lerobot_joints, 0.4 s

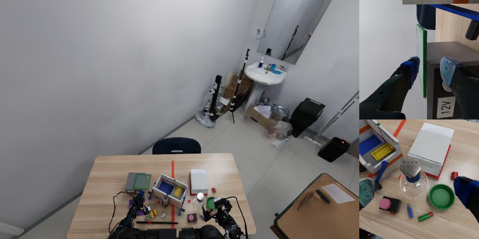R joints -62 34 38 130 45 22 -21, 204 -222 247, 79 30 -53, 36 -93 0, 93. L joints -2 -36 40 57 48 42 -8, 317 199 101, 94 -32 -13, -12 5 -99, 27. Camera -86 -20 1222, 70 -3 -71, -3 -100 2
{"right_j1.pos": -62.2, "right_j2.pos": 33.9, "right_j3.pos": 38.3, "right_j4.pos": 130.5, "right_j5.pos": 44.5, "right_j6.pos": 21.6, "right_j7.pos": -20.8, "right_grip.pos": 100, "left_j1.pos": -1.8, "left_j2.pos": -36.2, "left_j3.pos": 39.7, "left_j4.pos": 57.0, "left_j5.pos": 47.8, "left_j6.pos": 41.8, "left_j7.pos": -8.3, "left_grip.pos": 29}

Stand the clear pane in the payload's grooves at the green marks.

{"right_j1.pos": -62.2, "right_j2.pos": 33.9, "right_j3.pos": 38.3, "right_j4.pos": 130.5, "right_j5.pos": 44.5, "right_j6.pos": 21.6, "right_j7.pos": -20.8, "right_grip.pos": 100, "left_j1.pos": -4.9, "left_j2.pos": -34.5, "left_j3.pos": 40.2, "left_j4.pos": 54.9, "left_j5.pos": 48.1, "left_j6.pos": 40.7, "left_j7.pos": -9.0, "left_grip.pos": 31}
